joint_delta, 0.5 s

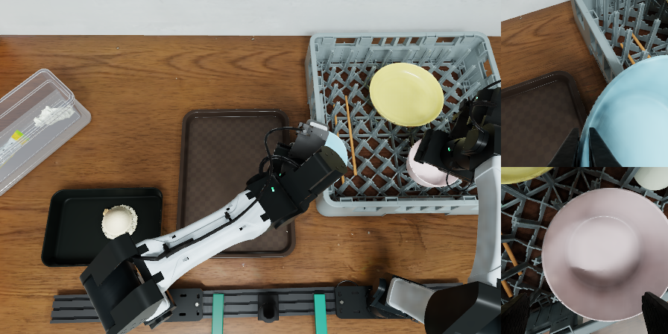R joints -19 80 74 -65 0 5, 286 -354 205, 32 -12 -94, -41 -91 -3, 71. L joints -58 94 71 -24 -34 -22, 312 -63 209, 79 -18 -59, -31 -94 -12, 6. Camera 9 46 907, 35 -1 -94, -1 -100 0

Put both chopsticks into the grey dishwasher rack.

R294408396603498449524 L513644636578729427494
